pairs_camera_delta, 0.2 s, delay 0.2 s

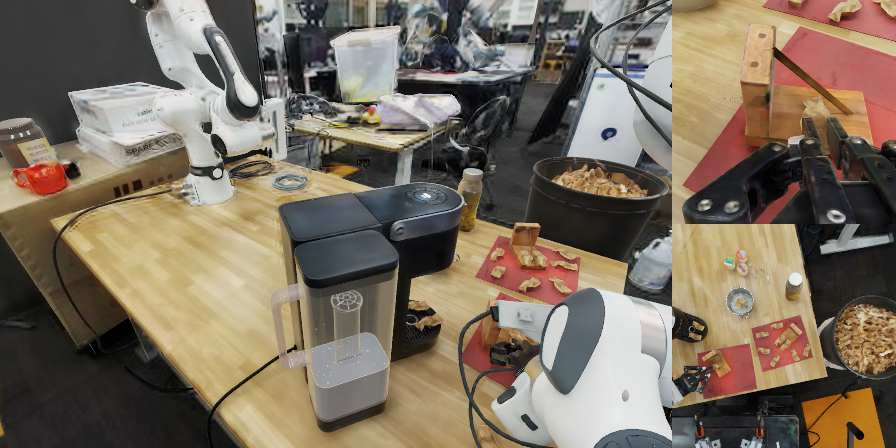R 334 222 602, 25 6 97, 97 6 -25, 14. Camera 542, -2 -87 -50

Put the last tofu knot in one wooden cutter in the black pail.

position x=-16 y=+13 z=-40 rotation rx=+0.8 ry=-0.3 rz=-0.3 grip=-14
